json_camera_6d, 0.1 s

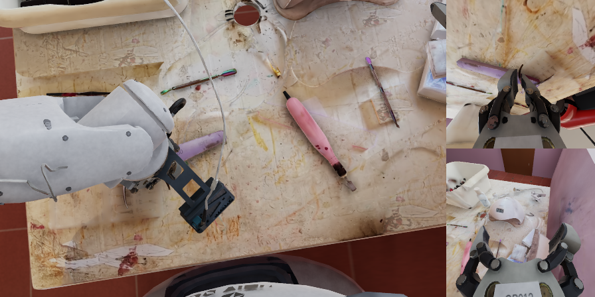R 313 -203 711, -36 -79 49, 92 -40 4, 126. L -95 37 855, 6 23 97, -69 71 -12, 5. Camera 859, -6 -22 -97
{"right": {"position": [0.313, -0.203, 0.711], "rotation": [-0.162, -0.469, -0.868, 0.918, -0.395, 0.042], "gripper": 0.126}, "left": {"position": [-0.095, 0.037, 0.855], "rotation": [0.720, 0.664, -0.201, -0.691, 0.713, -0.120], "gripper": 0.005}}

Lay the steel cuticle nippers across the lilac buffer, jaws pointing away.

{"right": {"position": [0.313, -0.203, 0.711], "rotation": [-0.162, -0.469, -0.868, 0.918, -0.395, 0.042], "gripper": 0.126}, "left": {"position": [-0.095, 0.037, 0.855], "rotation": [0.720, 0.665, -0.200, -0.691, 0.713, -0.120], "gripper": 0.018}}
